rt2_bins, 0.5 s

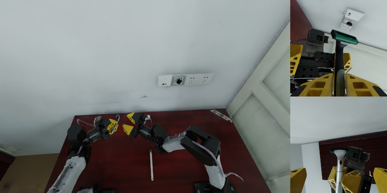R 313 130 235, 46 84 30, -10 39 -92, 85. L 288 189 259, 50 -87 -2, 27 14 95, 13. Camera -75 36 846, 68 -2 -73, -6 -100 -3

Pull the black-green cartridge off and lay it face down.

0 129 131 128 132 127 128 27 128 128 130 124 128 128 255
